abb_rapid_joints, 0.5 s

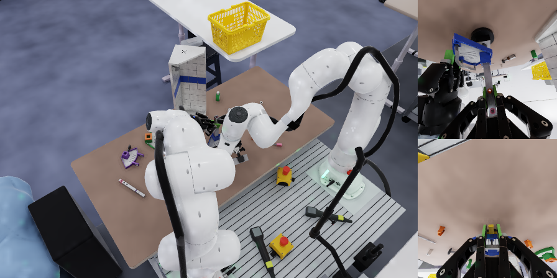R joints 14 10 42 -128 -30 136 -90, 342 28 50, 21 -4 -98, 17 99 0, 30. L joints -31 1 5 -131 -76 121 -54, 428 13 161, -12 -86 -50, 99 -14 1, 19. Camera -274 578 1171, 50 -38 -78, -60 -80 0
T_ROB_R: MoveAbsJ [14.5,9.5,41.9,-128.5,-29.7,136.4,-90.3], vmax, fine, tool0;
T_ROB_R: g_MoveTo 29.5;
T_ROB_L: MoveAbsJ [-30.8,0.8,5.5,-131.5,-76.2,121.3,-53.5], vmax, fine, tool0;
T_ROB_L: g_MoveTo 19.4;

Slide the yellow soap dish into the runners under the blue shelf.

T_ROB_R: MoveAbsJ [14.3,6.7,42.7,-128.5,-26.1,134.9,-92.6], vmax, fine, tool0;
T_ROB_R: g_MoveTo 30.2;
T_ROB_L: MoveAbsJ [-30.9,0.8,5.5,-131.5,-76.2,121.4,-53.5], vmax, fine, tool0;
T_ROB_L: g_MoveTo 38.4;
